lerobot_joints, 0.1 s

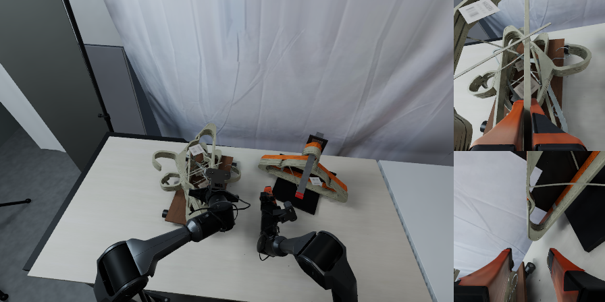R joints 48 118 -47 57 -67 45, 415 -99 127, 99 -7 -13, -14 -41 -90, 44. L joints -42 92 -69 52 60 -70, 354 124 224, 74 24 -63, 9 -96 -26, 6. Camera -95 46 946, 66 4 -75, 9 -100 2
{"right_j1.pos": 48.0, "right_j2.pos": 118.0, "right_j3.pos": -47.2, "right_j4.pos": 56.7, "right_j5.pos": -66.8, "right_j6.pos": 44.9, "right_grip.pos": 44, "left_j1.pos": -42.4, "left_j2.pos": 92.2, "left_j3.pos": -68.8, "left_j4.pos": 52.2, "left_j5.pos": 60.4, "left_j6.pos": -69.8, "left_grip.pos": 6}

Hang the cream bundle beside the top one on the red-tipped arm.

{"right_j1.pos": 52.6, "right_j2.pos": 115.7, "right_j3.pos": -44.7, "right_j4.pos": 58.9, "right_j5.pos": -65.1, "right_j6.pos": 45.5, "right_grip.pos": 45, "left_j1.pos": -45.3, "left_j2.pos": 88.0, "left_j3.pos": -63.2, "left_j4.pos": 58.4, "left_j5.pos": 59.9, "left_j6.pos": -67.1, "left_grip.pos": 0}
